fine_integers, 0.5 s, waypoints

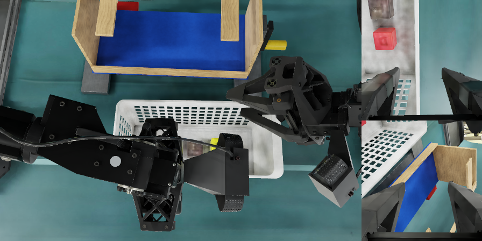R 25 -77 252, 16 83 -54, 24 50 83, 43. L -64 30 156, 6 -11 -99, -100 1 -6, 42. Camera -130 2 690, 29 2 -96, 2 -100 -1
2457,-7737,25243,4572,27003,14940,4260,-6425,3029,15564,21828,-22046,1887,4184

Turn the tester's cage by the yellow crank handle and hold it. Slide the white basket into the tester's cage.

7186,-11127,23686,7408,26023,17100,4301,-6154,-2334,16414,22400,-22607,532,4289
